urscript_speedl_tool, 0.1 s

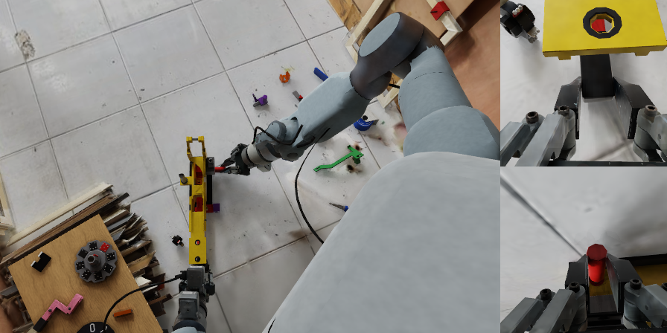R -82 1162 383, -63 78 -3, 1 -2 -100, 17. L -136 1165 108, 0 72 70, 100 0 -1, 26. Camera 1181, 0 95 32, 100 0 0

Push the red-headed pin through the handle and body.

speedl(in_tool([0.019, -0.009, -0.013, -0.03, 0.01, -0.03]), a=5) # right
rq_move(255) # right
speedl(in_tool([0.015, -0.003, 0.001, -0.02, 0.02, 0.00]), a=5) # left
rq_move(255) # left
